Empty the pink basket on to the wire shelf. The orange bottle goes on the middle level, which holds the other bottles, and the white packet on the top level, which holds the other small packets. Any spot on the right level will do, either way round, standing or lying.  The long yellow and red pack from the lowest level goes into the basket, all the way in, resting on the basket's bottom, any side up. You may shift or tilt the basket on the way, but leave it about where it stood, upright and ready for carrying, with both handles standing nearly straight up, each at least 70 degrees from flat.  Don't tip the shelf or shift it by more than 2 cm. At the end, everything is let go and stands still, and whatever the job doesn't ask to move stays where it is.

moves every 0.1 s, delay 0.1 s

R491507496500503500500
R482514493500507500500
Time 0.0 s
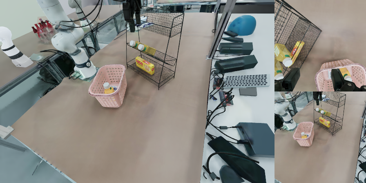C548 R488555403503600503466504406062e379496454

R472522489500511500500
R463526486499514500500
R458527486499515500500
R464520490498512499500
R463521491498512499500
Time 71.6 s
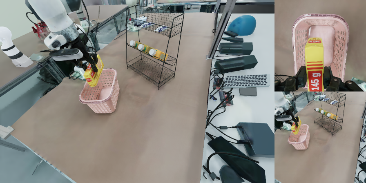C548 R421592377502599511400501505029e350495463

R501547484498501504490
R504541488
R505544490
R505545490
R505536490
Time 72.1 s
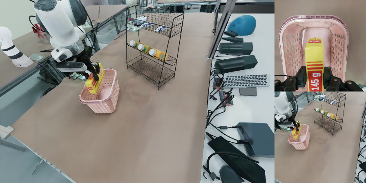C548 R419607375497599510400496507029e356494459

R504540491
R505543491
R505537491
R506542492
R507545492
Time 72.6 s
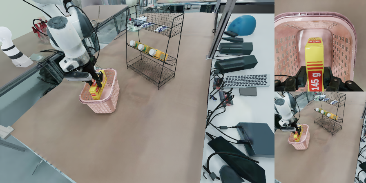C548 R418620374496599509400495508029e361494455

R508538493
R507540493501498498490
R508539493501498498490
R508538492500498497490
R507529492500498498490
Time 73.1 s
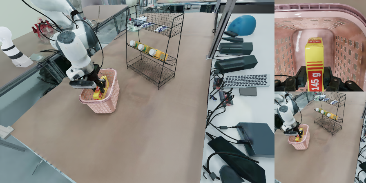C548 R418632374496599510401495509029e367495450

R507526493500498498490
R507522493500497498490
R508521493499497497490
R507520493499497498490
R507518494499498498490
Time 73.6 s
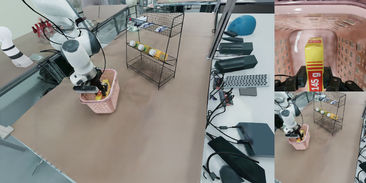C548 R418640374496599510400495508029e372496446

R507517494
R507516494500498498490
R507516494500497498490
R507515494499497498490
R508512494499497498490
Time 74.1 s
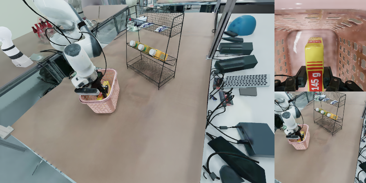C548 R418644374496599510401495509029e375497444

R508509494499498498490
R508507495499498498490
R508506495499498498490
R508506495499498498490
R506505496
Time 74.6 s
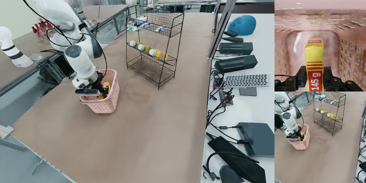C548 R419645373497599510400496508029e376498443

R504504496
R502503497
R501501497
R501501498
R501500498
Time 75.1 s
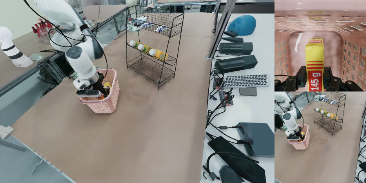C548 R420646373497600510400497507029e377498442

hold
hold
hold
hold
R499499500500500500519
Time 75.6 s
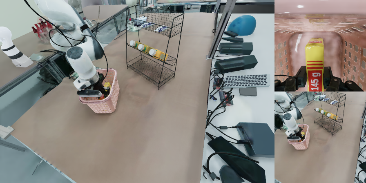C548 R420646372497600509400497507029e378498442

R499499501500500500519
R499499501500500500519
R499499501501500500514
R499499502501500500507
R499500502
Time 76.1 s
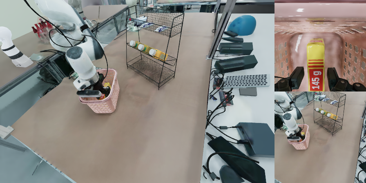C548 R420646372498600509400497507048e378498442

R499500502
R499500502
R498500502
R498500502
R498500502
R499500502
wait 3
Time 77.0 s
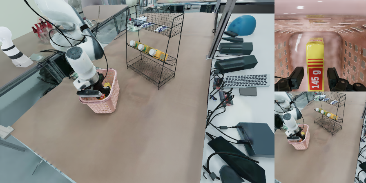C548 R420646373497599510400497507048e377498443

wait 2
R500491500
R500482500
R500464499
R499448499
R500444504498500500492
R501446510496501500492
R504461522495501500483
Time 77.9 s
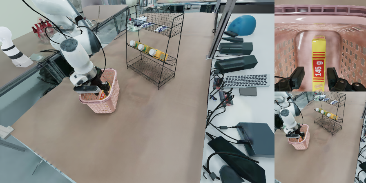C548 R422635372498599512400498505043e371496447

R509474532494500501490
R512486540494500501481
R514491544494500501488
R514492544493500500480
R514491541492500499486
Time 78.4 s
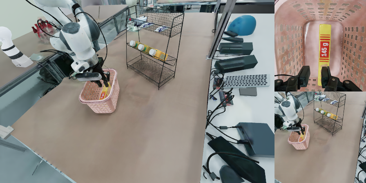C548 R427626385499600508400498504016e361494456

R515491538492500499484
R516492536492500498491
R517496529492501498491
R517499522493501499500
R518501517494501499500
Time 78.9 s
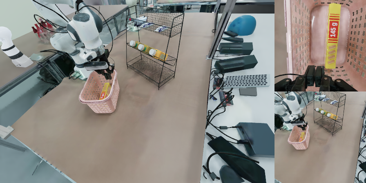C548 R434623398499600504400499503000e356494462

R519502514495501499500
R521502513496502499500
R523502514496502499500
R525502515497502499500
R528503516497502499500
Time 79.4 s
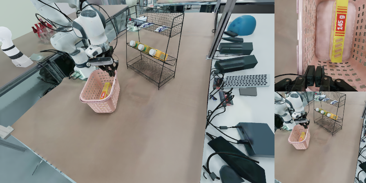C548 R439623403499600502400499502000e356494463

R524503512497502499500
R525504511498502499500
R524504510
R524504511
R521504509
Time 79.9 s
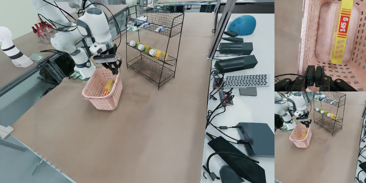C548 R444623407499600501400499502000e357494463

R521503509
R520503508499502499500
R521503509499502499500
R521504509499502499500
R521504510499503499500
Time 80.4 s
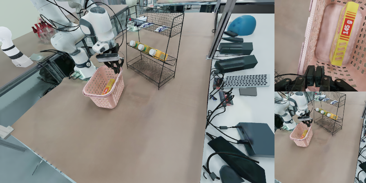C548 R447623409499600501400499502000e359494462

R519503508499503499500
R516503507499502499500
R514503505
R513503505
R512503504499502499500
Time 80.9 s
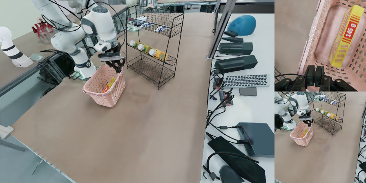C548 R449623410499600501400499502000e360494462

R512503504499502499500
R511503504
R509503502
R506502500
R504501499
